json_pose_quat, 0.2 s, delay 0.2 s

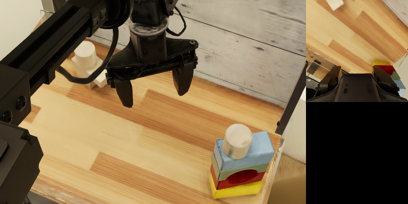R 282 -11 146, -11 -11 -99, 62 -78 1, 51. Camera 7 -129 604, 48 21 -85, 40 -92 0
{"arm": {"position": [0.282, -0.011, 0.146], "rotation": [0.032, 0.941, 0.328, -0.071], "gripper": 0.051}}

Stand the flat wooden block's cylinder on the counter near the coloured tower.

{"arm": {"position": [0.294, 0.012, 0.154], "rotation": [0.031, 0.934, 0.351, -0.058]}}
